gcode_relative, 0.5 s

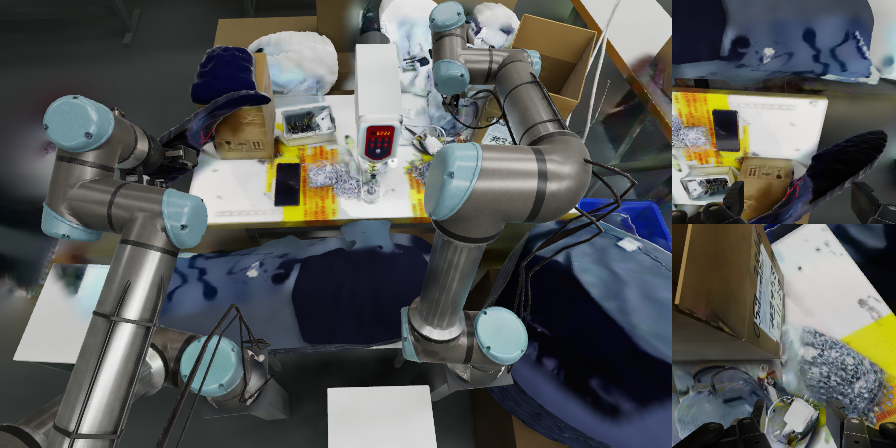R 642 -367 250, 7 -33 -94, -84 49 -24, 54. L 372 359 423, 45 0 -89, 1 100 0, 88. Camera -178 48 1096, 48 -3 -87, -10 -100 -2

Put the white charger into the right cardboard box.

T1 G91 G1 X27.9 Y5.3 Z-116.4 A20.3 B1.5 C-21.9 S53.7
